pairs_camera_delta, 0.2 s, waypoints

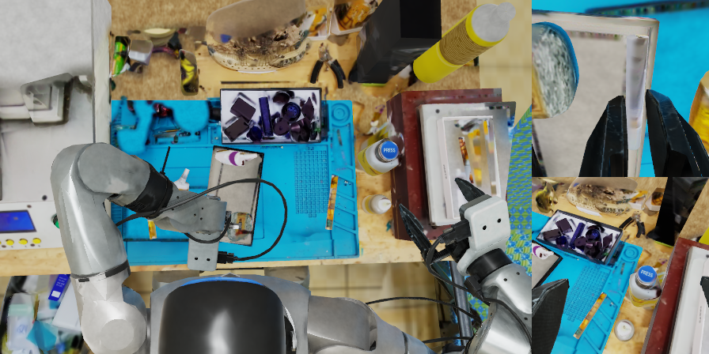R 228 28 651, -38 -70 60, 91 -39 13, 82. L -103 69 865, -9 8 99, -99 -11 -8, 10. Camera 901, 8 -7 -99

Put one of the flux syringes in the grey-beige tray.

R: position x=+0 y=+0 z=+0 rotation rx=+0.0 ry=+0.0 rz=+0.0 | L: position x=+0 y=-1 z=+1 rotation rx=+0.1 ry=+0.1 rz=+0.1 grip=-10
